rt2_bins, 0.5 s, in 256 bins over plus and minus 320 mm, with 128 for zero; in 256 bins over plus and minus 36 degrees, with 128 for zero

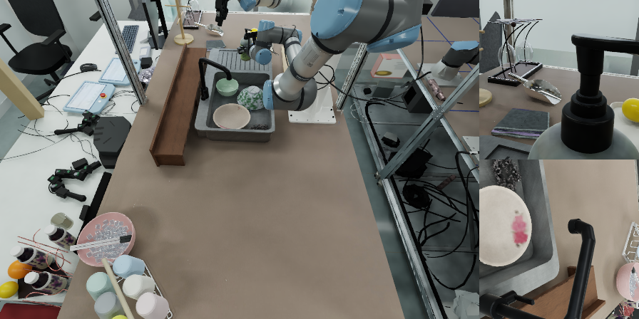R 514 -78 445, 18 74 -64, 15 63 76, 40. L 385 -267 215, 30 -89 -34, -95 -32 0, 66. Camera 378 1117 1003, 2 -58 -81, -100 -4 1

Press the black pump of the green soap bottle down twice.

0 128 128 128 128 128 128 139 128 128 128 129 129 128 179
